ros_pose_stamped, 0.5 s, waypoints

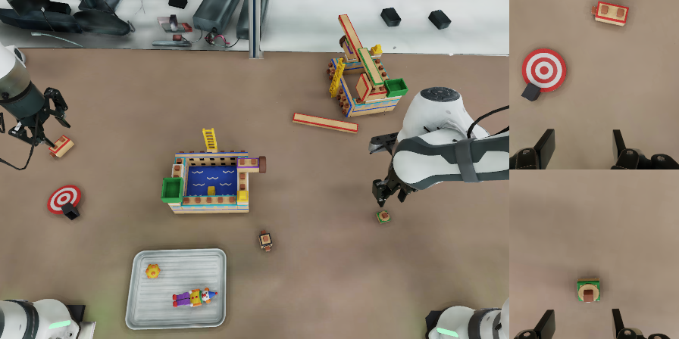R 336 -380 91, -25 -7 -97, 26 -97 0, 57. L 439 496 242, -1 -1 -100, 94 -34 0, 58. Camera 11 -1 904, 45 0 -89, 2 -100 1
right_pose: {position: {x: 0.3362, y: -0.3799, z: 0.0907}, orientation: {x: 0.983, y: 0.130, z: -0.130, w: 0.018}}
right_gripper: {position: 0.0574}
left_pose: {position: {x: 0.4389, y: 0.4957, z: 0.2423}, orientation: {x: 0.820, y: 0.572, z: -0.007, w: 0.004}}
left_gripper: {position: 0.0579}

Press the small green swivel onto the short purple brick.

right_pose: {position: {x: 0.3292, y: -0.3835, z: 0.0621}, orientation: {x: 0.983, y: 0.131, z: -0.130, w: 0.019}}
right_gripper: {position: 0.0581}
left_pose: {position: {x: 0.4395, y: 0.4960, z: 0.2410}, orientation: {x: 0.813, y: 0.582, z: -0.003, w: 0.000}}
left_gripper: {position: 0.0577}
